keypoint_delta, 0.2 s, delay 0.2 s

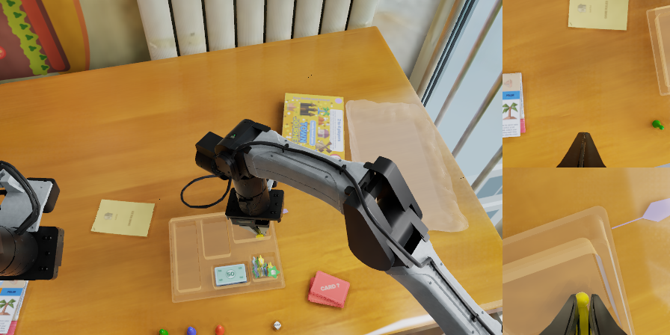R 19 818 408, 14 98 -11, 98 -15 -15, 10. L -294 614 264, 1 93 36, 100 0 -3, 0. Camera 835, 0 83 56, 100 0 0

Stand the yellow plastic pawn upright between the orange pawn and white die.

R503456496492500514474506516 L500500500500499500500499500
